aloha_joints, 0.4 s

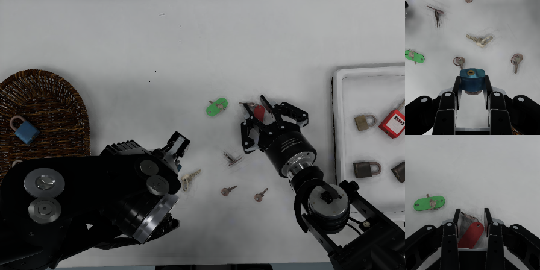R joints 28 -2 29 46 46 5 8, 451 -88 21, 75 37 -55, 44 -90 0, 35. L joints -93 9 26 -89 -34 30 30, 323 77 119, 12 -7 -99, -80 58 -14, 30. Camera 311 5 703, 12 2 -99, 1 -100 -2
[-1.627, 0.159, 0.450, -1.546, -0.593, 0.519, 0.527, 0.34, 0.484, -0.027, 0.510, 0.798, 0.795, 0.085, 0.147, 0.40]

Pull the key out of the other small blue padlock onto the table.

[-1.648, 0.266, 0.525, -1.584, -0.531, 0.453, 0.534, 0.00, 0.436, -0.160, 0.525, 1.102, 0.808, -0.047, 0.250, 0.41]
